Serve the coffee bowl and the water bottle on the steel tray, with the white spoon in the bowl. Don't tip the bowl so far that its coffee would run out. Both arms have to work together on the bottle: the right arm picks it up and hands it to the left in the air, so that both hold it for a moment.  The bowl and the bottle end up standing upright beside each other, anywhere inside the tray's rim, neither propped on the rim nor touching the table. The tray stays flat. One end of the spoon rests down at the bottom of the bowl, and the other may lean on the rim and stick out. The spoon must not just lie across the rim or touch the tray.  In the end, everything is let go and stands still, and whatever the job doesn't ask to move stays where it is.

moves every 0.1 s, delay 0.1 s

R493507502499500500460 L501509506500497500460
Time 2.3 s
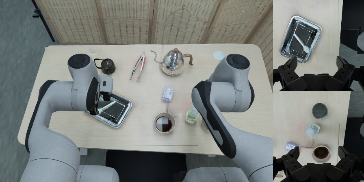C563 R577713339499600500498500400085e575627221 L454714340500600499496499400085e449627223

R486514505498500500460 L502518511500494500460
R471530510495500500460 L504537522500487500460
R457544514493501500468 L506555531499482500460
R445558517491501500478 L508570538498477500466
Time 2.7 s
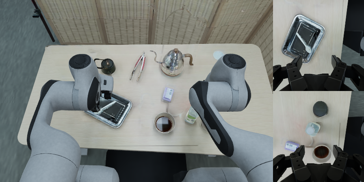C563 R573715341499600499499499400058e575626224 L455717344500600501502501400060e450625227

R440566519489501500487 L509579543497475500475
R438569520488501500500 L509583546497473499484
R438569522487501500500 L509585548497472499493
R442570523487502500500 L509585546497472499500
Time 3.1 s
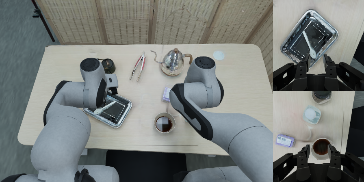C563 R557732345500600492500492400040e574621242 L457737355499600502524502403030e452620248

R446572523488502500500 L509586545497472499500
R458574520489502500500 L507584536497478499500
R468575516491502501500 L504581529498483500500
R480562511493502501500 L502566519498489500500
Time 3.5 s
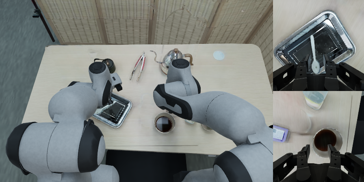C563 R543751349500598482500482402040e570620266 L459760365500600501548501412030e452621276

R488549508495502500500 L501551513499492500500
R493529506497502500500 L499531509499495500500
R495515505 L498516508500497501500
R496506504 L496507506
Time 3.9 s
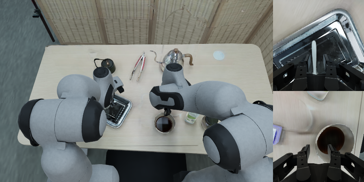C563 R540765351499597477500477403040e568623281 L460774368501600499554499416030e451626292

R497502503 L496503505
R498503502 L497503503
R498503501 L497504502
R498503501 L498504502
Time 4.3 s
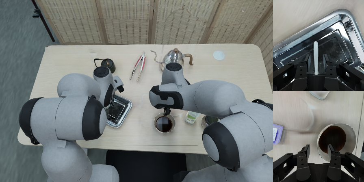C563 R539765351499597478499478403040e568623282 L460774369500600500554500416030e451626293

R498503501 L498504501
R499503501 L499503501
R500503501 L500502501
R501502501
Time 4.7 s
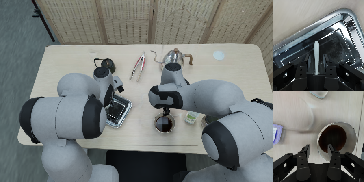C563 R539765351499597477498477403040e568624283 L459775369500600500555500416030e451627294

hold
hold
hold
hold
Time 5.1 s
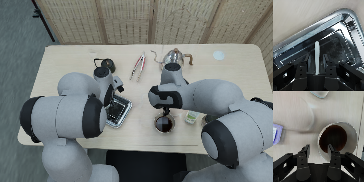C563 R539766352499597477498477403040e567624284 L460776370500600500555500416030e451627295

hold
R501506498 L501506500
R501513496 L501513500
R501519494 L501517500
R501523492 L501520500
R501522491 L501515500
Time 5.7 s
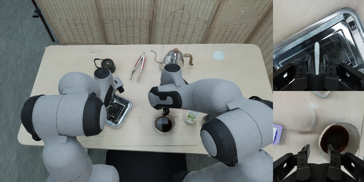C563 R539768352499597477498477403040e567625286 L460778369500600500555500416030e451628296

R501520491 L501509501
R501513493 L501504502500500500470
R501507494 L501500502500500500470
R501502495500500500460 L500499502500500500473
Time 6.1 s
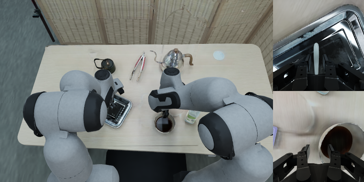C563 R539774351499597477498477403040e567626289 L460781369500600500555500416023e451630299

R501500496501500500460 L500500501500500500482
R501500496501500500463 L500500500500500500489
R501500496501500500472 L501501499500501500489
R501500495500500500482 L501501499500501500489
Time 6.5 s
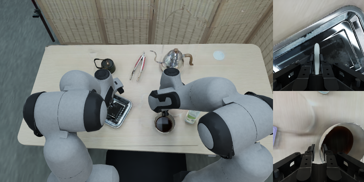C563 R539774351499597477498477403013e567626290 L459781370500600500555500417011e450630299

R501499496500500500491
R501499496500500500495 L501485499
R501499496500500500495 L500469499
R501488496500500499495 L500455499
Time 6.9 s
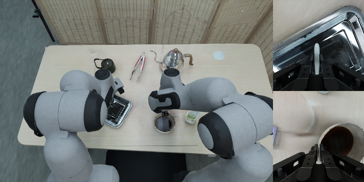C563 R539774350499597477499477403005e567626290 L460781370500600500555500416011e451629298

R501477497 L500444497
R501467499 L502454495499501499492
R501459500 L502468493
R501466500 L502483491
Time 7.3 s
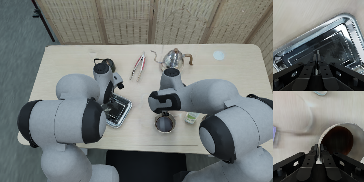C563 R539771349500598478499478402005e567625286 L459769372499600501555502417002e451625290

R500475500 L502494490
R499485499 L502498489498501498499
R499492498 L501497491
R498495498 L499496494
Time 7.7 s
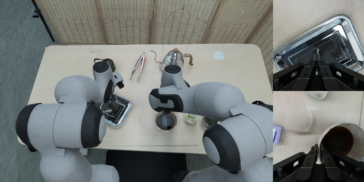C563 R539765350501598479499479402005e568623281 L460767371500600500555500416002e451624288

R498495499 L498495497
R497494500 L498496500
R497494501 L499498501
R497495502
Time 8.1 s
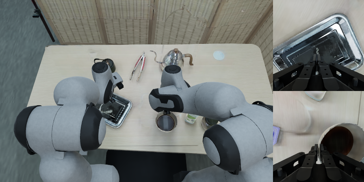C563 R540765349501597478499478403005e568623281 L460766369500600500554500416002e451624286

R497497503
R498499503
hold
hold
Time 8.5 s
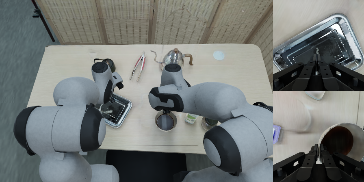C563 R539763349500597478498478403005e568623280 L460766369500600500554500416002e451623286

hold
R500502500
R500502500
R500502500
R500502500
R500502500
R500502500
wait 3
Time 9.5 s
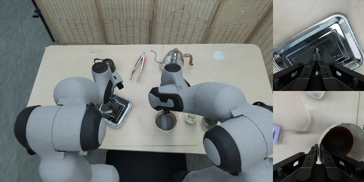C563 R539764349500597477498477403005e568623280 L460766369500600500554500416002e451624286

L500499502
L500499502
L500499502
L505507505
L510515508
L514523510
L516529510
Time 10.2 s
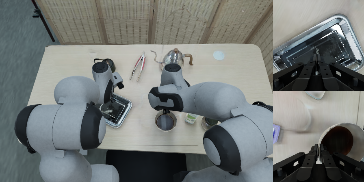C563 R539764349500597477498477403005e568623280 L461767370501600500554500416002e451624288

L515531510
L513530509
L509526508
L506523507
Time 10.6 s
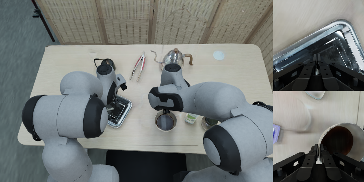C563 R539764349500597477498477403005e568623280 L465775372502600499554499416002e452628296

L503515506500500502529
L501508504501500502529
L500503504501500502526
L499500503501500502517
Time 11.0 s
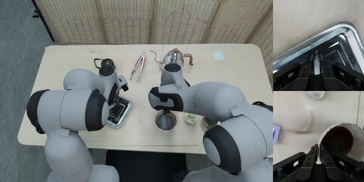C563 R539764349500597477498477403005e568623280 L466780373502600499554498416017e452630301

L499499503501500502509
L499500502
L496491499
L493481496
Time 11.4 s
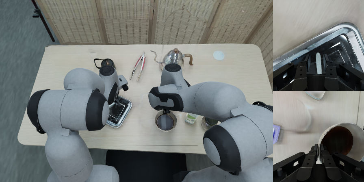C563 R539764349500597477498477403005e568623280 L466780374501600499554499416030e452630300

L487480491
L481479486
L483484484
L487489484
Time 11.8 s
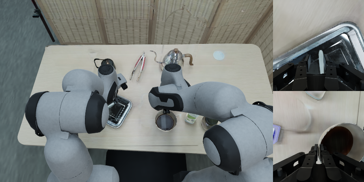C563 R539764349500597477498477403005e568623280 L464777374500600501555501417030e452629298

L491492486
L494494488
L495495489
L496495491
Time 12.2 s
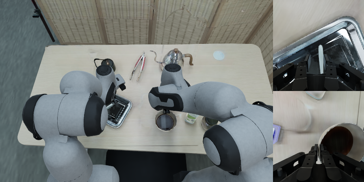C563 R539764350500597477498477403005e568623280 L462776372500600500555501417030e451628296

L498495494
L501497497
L503498499
L503500500
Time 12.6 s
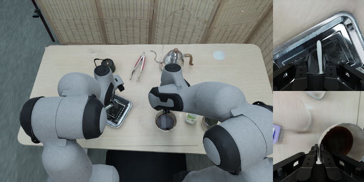C563 R539764349500597477498477403005e568623280 L460774370500600500554500416030e451627294

L502501501
L501502501
L500502501
L499502501
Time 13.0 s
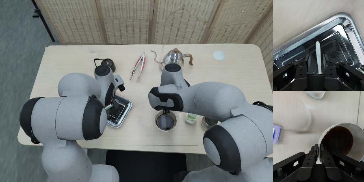C563 R539764350500597477498477403005e568623280 L461774370500600499554499416030e451627293

L500502501
L500502501
L500502501
L500502501
L500502501
L500502501
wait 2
L500500502
L500500503
L500499503
L502507500501496500492
L503516497501493500492
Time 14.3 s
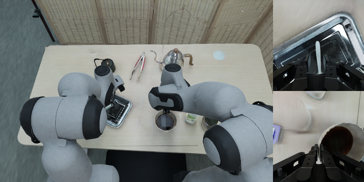C563 R539764350500597477498477403005e568623280 L461774370500600499554499416029e451627294

L503520497501493500494
L502522497500494500500
L502516497500496501500
L501509499501497501500
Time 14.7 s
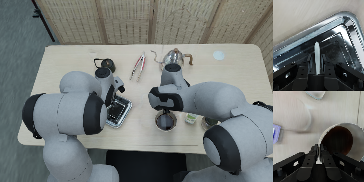C563 R539764350500597477498477403005e568623280 L461778369501600499557499418022e451628297

L501503502502498501500
L502500503502498501500
L502500502
L501500501
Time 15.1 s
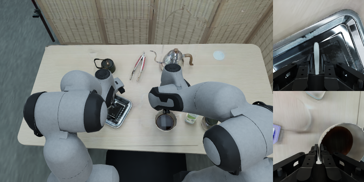C563 R539764350500597477498477403005e568623280 L461781369501600499558498419022e451629299

hold
hold
hold
hold
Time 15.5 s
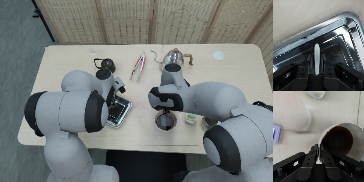C563 R539764350500597477498477403005e568623280 L462781370501600500560499420022e451629299

hold
hold
hold
hold
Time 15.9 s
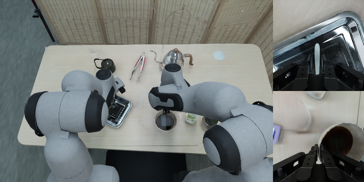C563 R539764350500597477498477403005e568623280 L462781369500600500560500420022e451629299

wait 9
L500504500
L500504500
L500506500
L500507500
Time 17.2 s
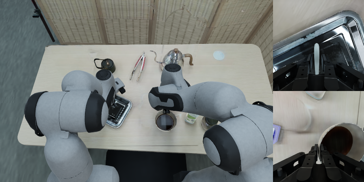C563 R539764350500597477498477403005e568623280 L462781369500600500559500420022e451630299

L500507501500500500478
L500506501500500500478
L500506500499500500481
L500505499499500500489
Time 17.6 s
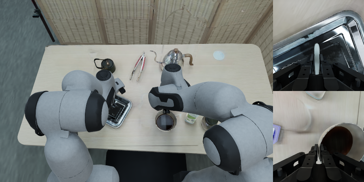C563 R539764350500597477498477403005e568623280 L462781369500600500559500419011e451630299

L500504499499500500489
L500504499499500500489
L500504499
L500505499
L500505499
L500504499
L500504499
L500504499
L500504499
L500503499
L500500500
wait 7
L500491500
L500482500
L500469500
